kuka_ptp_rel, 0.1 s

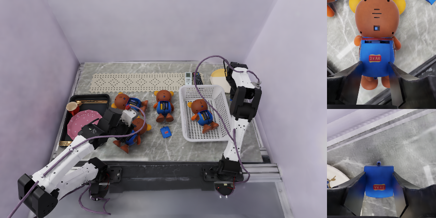R joints -10 136 117 -76 41 103, 431 -468 51, -17 -63 -76, -94 34 -7, 45. L joints -34 49 40 -43 2 6, 182 180 121, 49 -38 -79, -65 -76 -3, 44. Camera -171 12 948, 51 -2 -86, -2 -100 2

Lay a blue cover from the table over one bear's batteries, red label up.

R: PTP_REL {A1 -0.03, A2 -0.14, A3 -0.53, A4 0.46, A5 -0.07, A6 0.07}
R: GRIP(39.8)
L: PTP_REL {A1 0.09, A2 0.17, A3 0.11, A4 0.09, A5 -0.14, A6 -0.07}
L: GRIP(39.7)
